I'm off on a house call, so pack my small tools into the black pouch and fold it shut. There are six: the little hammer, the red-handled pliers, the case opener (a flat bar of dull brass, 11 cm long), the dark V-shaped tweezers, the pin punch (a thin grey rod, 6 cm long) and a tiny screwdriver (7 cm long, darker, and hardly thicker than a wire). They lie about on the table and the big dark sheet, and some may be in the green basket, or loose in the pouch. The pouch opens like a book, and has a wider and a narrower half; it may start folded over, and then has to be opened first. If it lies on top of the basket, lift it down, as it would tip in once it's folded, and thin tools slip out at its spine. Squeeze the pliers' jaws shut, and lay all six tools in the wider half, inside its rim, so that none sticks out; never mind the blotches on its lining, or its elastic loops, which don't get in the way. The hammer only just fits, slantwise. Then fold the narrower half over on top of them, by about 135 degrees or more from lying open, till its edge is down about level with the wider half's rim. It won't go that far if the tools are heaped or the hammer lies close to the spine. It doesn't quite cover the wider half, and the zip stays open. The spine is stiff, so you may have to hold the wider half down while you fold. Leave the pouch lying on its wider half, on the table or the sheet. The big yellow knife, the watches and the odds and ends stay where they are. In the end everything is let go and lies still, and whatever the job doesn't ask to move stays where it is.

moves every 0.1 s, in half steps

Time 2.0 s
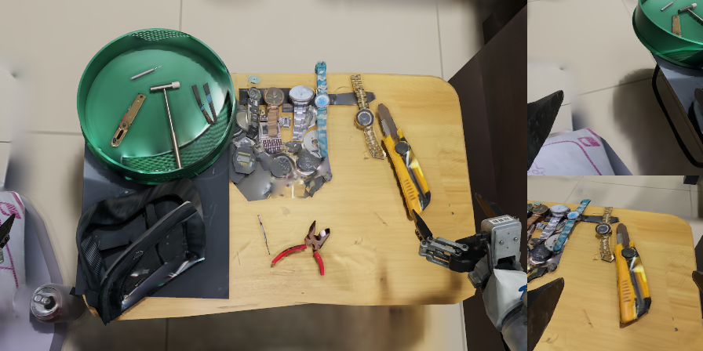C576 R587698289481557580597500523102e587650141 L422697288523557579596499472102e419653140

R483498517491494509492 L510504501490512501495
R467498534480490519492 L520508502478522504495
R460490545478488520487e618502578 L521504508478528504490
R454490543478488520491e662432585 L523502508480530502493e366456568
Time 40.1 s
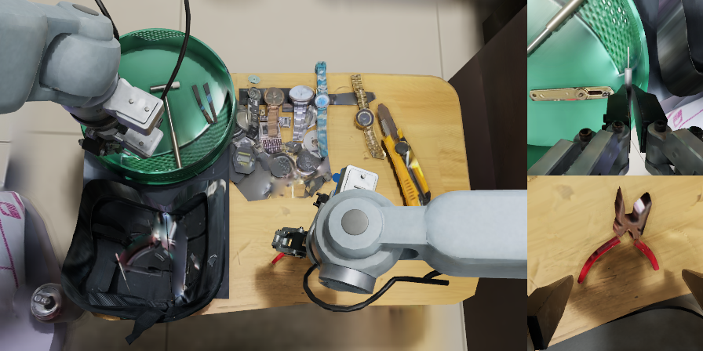C576 R540719268500600500594500467089e624612263 L466712308501600497453498412005e421563279

L495494441498532504496
L496496452496522502496e489494491
L494494453496522502496e483496491
L495494441496532502496
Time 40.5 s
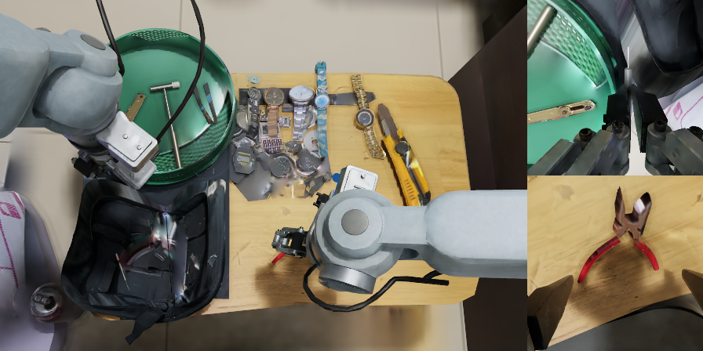C576 R540719268500600500594500467089e624612263 L465712298499600496436496423005e420562278

L498494450496522502496
L494494453496522502496
L492494443496532502496e493492491
L496496456496520502496e489498493
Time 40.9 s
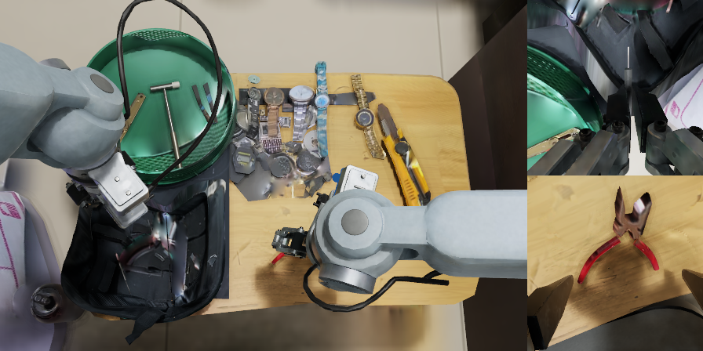C576 R540719268500600500594500467089e624612263 L464711287497600493423493437005e420560277

L498496452496520502496
L493496441496532502496
L494494451496522502496
L492498455496522502496e490502497
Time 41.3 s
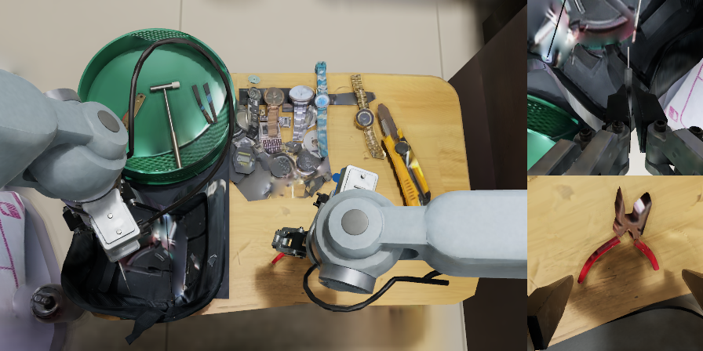C576 R540719268500600500594500467089e624612263 L462711277495599491413491452005e421559276

L492502445494532502496e492506501
L493518431490536501496
L492528445492532501496
L493524461494522502496
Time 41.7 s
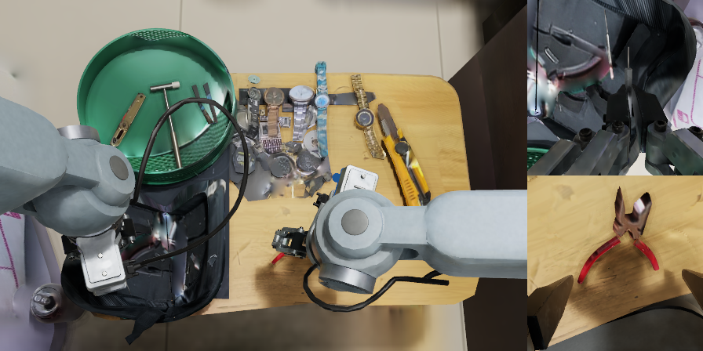C576 R540719268500600500594500467089e624612263 L461715268492599489405490472005e422562279

L494524477496514502496e493532517
L495526490498508500496e485538517
L498526494498506500496
L496520500
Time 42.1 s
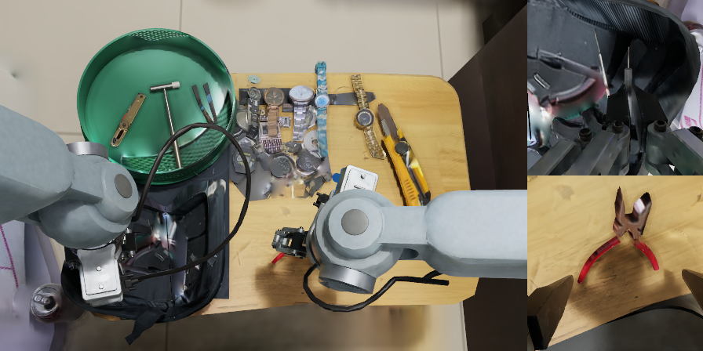C576 R540719268500600500594500467089e624612263 L461721264492599487403489481005e422569283

L496516502500504502496e491522509
L496512502e485522507
L500510500500502500496
L498510502500504500496
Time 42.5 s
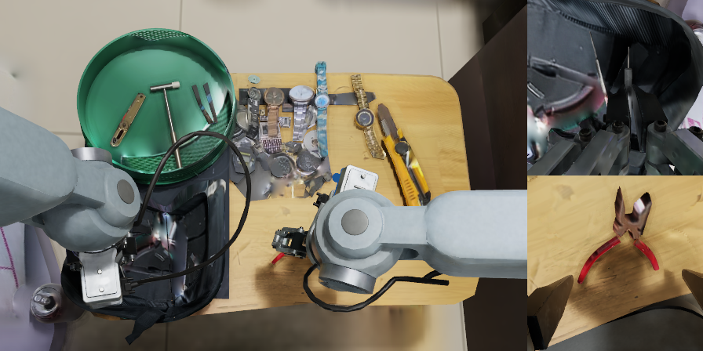C576 R540719268500600500594500467089e624612263 L460724263491599487402489483005e421573285

L498510502
L496510502500502502496
L496504504e490512501
L496500506e486506499
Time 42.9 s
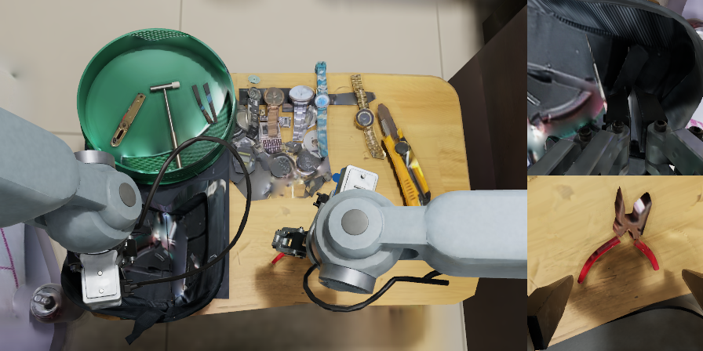C576 R540719268500600500594500467089e624612263 L460725263490599486402488485005e421575286

L500498504
L500498506
L500498506
L500498506
L498498504
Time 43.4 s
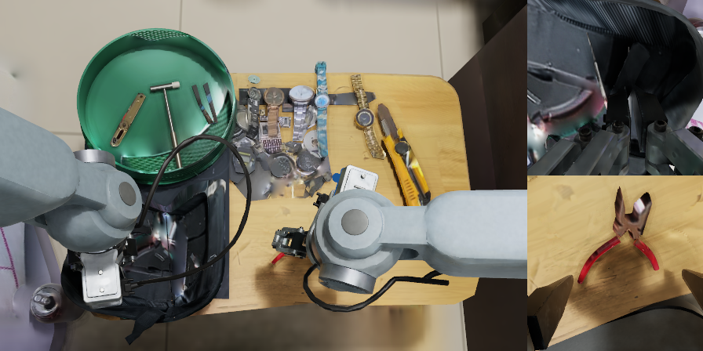C576 R540719268500600500594500467089e624612263 L460725263490599486402488485005e420575285

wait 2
L500498502500500500514
L500498500500500500508
L500500500500500500505
hold
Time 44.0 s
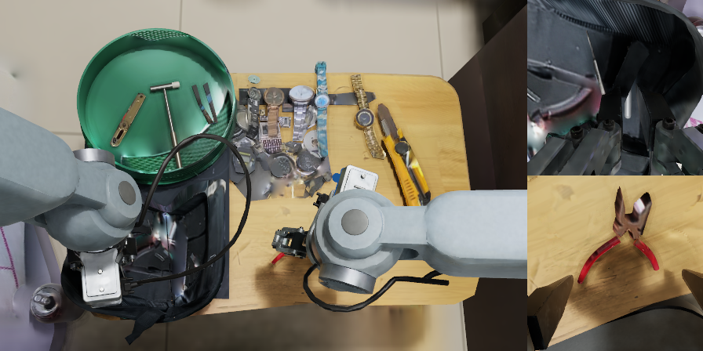C576 R540719268500600500594500467089e624612263 L460725264490599487402488485013e420575285

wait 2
L503462508502508498500
L507422517502514494500
L509428543505516492508
L507454561504518494508
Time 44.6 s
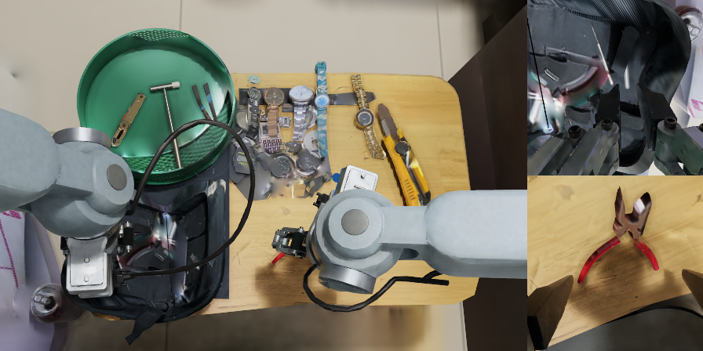C576 R540719268500600500594500467089e624612263 L461715267492599488401491493015e417565279

L507470565504514496505
L506484573504514496509e485498491
L506494577504516496508e484510501
L508500575504514494505
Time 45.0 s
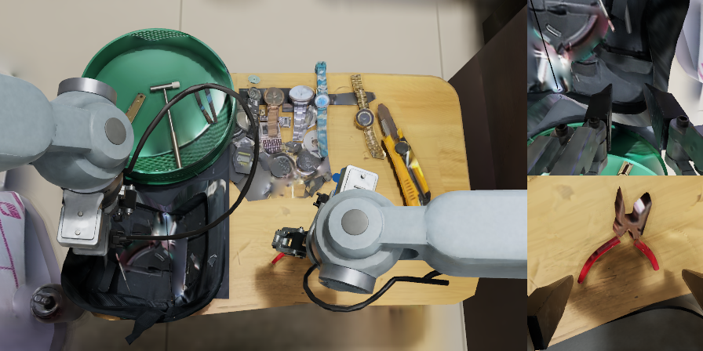C576 R540719268500600500594500467089e624612263 L462711283494599491400494507026e415564277

L506500573504514494506
L506502573502514496506
L506502573502514496500
L506502575504514496500
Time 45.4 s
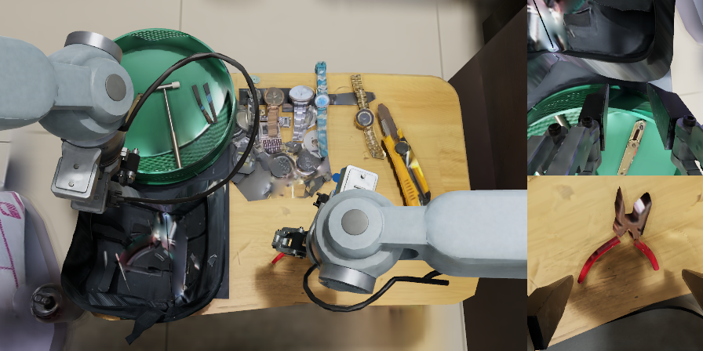C576 R540719268500600500594500467089e624612263 L463711297496600494402497518032e415566278

L506502575504514496500
L508502573504514496500
L506502573504514496500
L506502571502516496500
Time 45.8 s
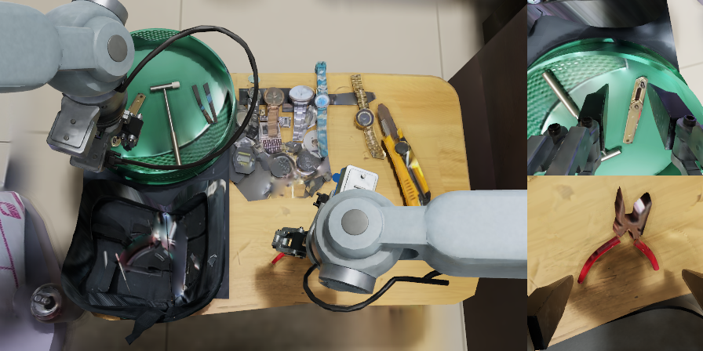C576 R540719268500600500594500467090e624612263 L464711311498600496404499529032e416569280

L505502563502514496500
L504502544502508498500
L504512530502506498500
L504520524502508498500
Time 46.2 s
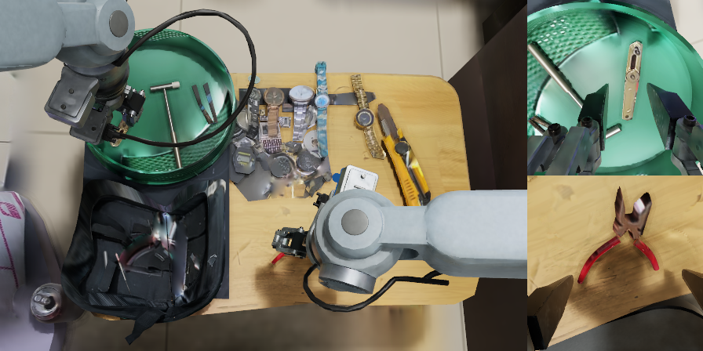C576 R540719268500600500594500467090e624612263 L464712321499600499407500536032e417572282

L503522518500506498500e525504512
L503518516500506498500e529496510
L497512516
L497510514502502500500
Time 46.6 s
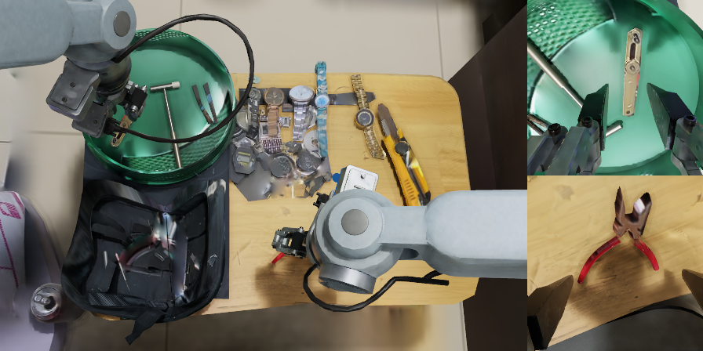C576 R540719268500600500594500467090e624612263 L465715324501600499408501539032e420573284

L499512508500504500500
L501512508e517500507
L501510510500504500500e522496506
L497508510
